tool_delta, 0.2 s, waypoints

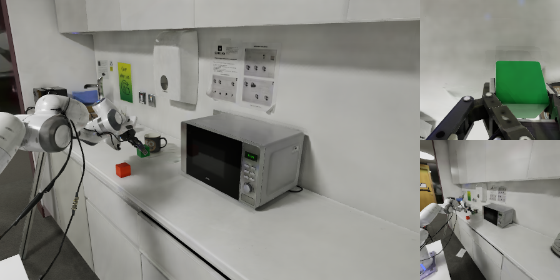R -332 518 1380, 45 81 38, -63 -2 77, 51. Camera 571, 1 31 95, 100 -2 0

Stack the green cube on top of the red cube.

R493495481502502499460
